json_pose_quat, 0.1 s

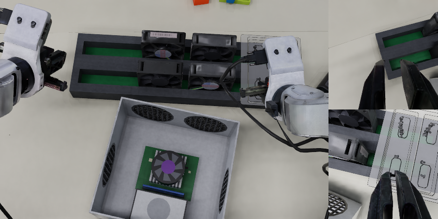R 371 -125 89, 57 13 -81, 21 -98 -1, 6. L 385 219 154, 69 -23 -69, -31 -95 1, 17. Camera 89 35 721, 34 1 -94, 4 -100 0
{"right": {"position": [0.371, -0.125, 0.089], "rotation": [0.039, -0.946, -0.099, -0.306], "gripper": 0.006}, "left": {"position": [0.385, 0.219, 0.154], "rotation": [0.065, 0.908, -0.141, 0.389], "gripper": 0.017}}

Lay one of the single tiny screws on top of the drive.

{"right": {"position": [0.362, -0.127, 0.093], "rotation": [0.059, -0.931, -0.168, -0.319], "gripper": 0.000}, "left": {"rotation": [0.066, 0.908, -0.140, 0.389], "gripper": 0.018}}
